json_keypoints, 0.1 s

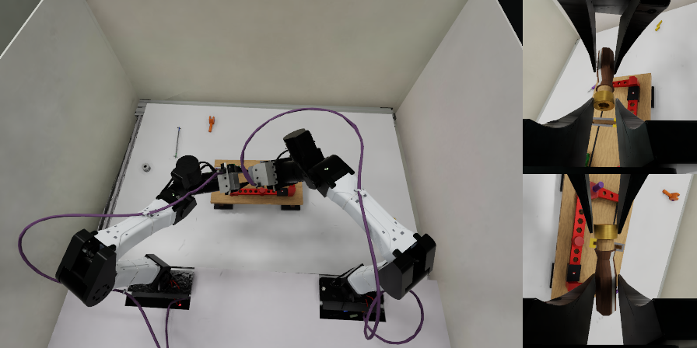R 294 -40 238, 26 66 -71, 84 21 50, 26. L 280 22 240, 25 -97 -6, -88 -21 -42, 25. Camera -108 -23 984, 47 2 -88, 5 -100 0
{"right": {"points": [263.1, -118.8, 322.8, 275.0, -44.8, 226.4, 313.5, -35.4, 249.1]}, "left": {"points": [249.1, 137.6, 247.3, 260.0, 17.1, 230.7, 299.4, 26.4, 249.5]}}

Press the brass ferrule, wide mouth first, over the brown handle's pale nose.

{"right": {"points": [262.3, -119.2, 322.2, 278.7, -43.3, 229.1, 307.4, -36.5, 246.0]}, "left": {"points": [249.0, 138.7, 246.0, 264.4, 19.5, 231.3, 293.3, 26.1, 244.9]}}
